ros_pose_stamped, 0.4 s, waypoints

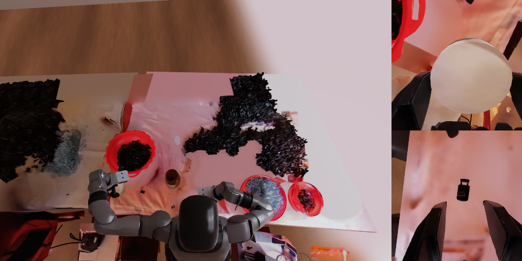R 170 -30 45, -7 50 -86, 99 11 -2, 35. L 185 368 141, 4 -14 -99, -94 -34 1, 69. Camera -115 14 1175, 51 1 -86, 3 -100 1
right_pose: {position: {x: 0.1695, y: -0.0298, z: 0.0452}, orientation: {x: -0.645, y: -0.718, z: -0.168, w: 0.199}}
right_gripper: {position: 0.0354}
left_pose: {position: {x: 0.1852, y: 0.3676, z: 0.1414}, orientation: {x: 0.817, y: -0.572, z: 0.057, w: 0.043}}
left_gripper: {position: 0.0687}

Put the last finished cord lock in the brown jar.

right_pose: {position: {x: 0.1686, y: -0.0154, z: 0.0135}, orientation: {x: -0.646, y: -0.718, z: -0.165, w: 0.199}}
right_gripper: {position: 0.0363}
left_pose: {position: {x: 0.1853, y: 0.3676, z: 0.1415}, orientation: {x: 0.817, y: -0.572, z: 0.057, w: 0.043}}
left_gripper: {position: 0.0280}
